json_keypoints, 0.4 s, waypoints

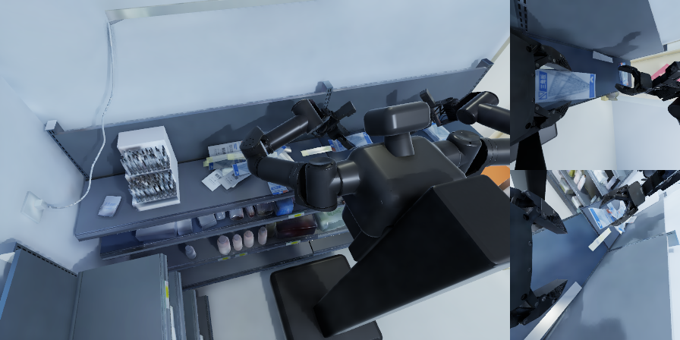R 371 -361 132, 36 60 -72, 75 -64 -16, 103. L 349 -125 137, -9 -75 -66, -99 13 -1, 76. Camera -367 512 1027, 59 -14 -80, -23 -97 0
{"right": {"points": [328.1, -432.3, 218.5, 324.9, -321.0, 142.4, 416.8, -400.1, 122.2]}, "left": {"points": [359.1, -35.5, 216.6, 301.2, -118.9, 136.7, 396.0, -131.1, 138.0]}}

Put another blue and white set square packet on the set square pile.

{"right": {"points": [338.1, -292.4, 289.1, 289.1, -213.9, 191.1, 408.4, -242.3, 185.7]}, "left": {"points": [358.6, -35.8, 217.1, 307.2, -120.1, 137.4, 388.9, -130.8, 138.6]}}
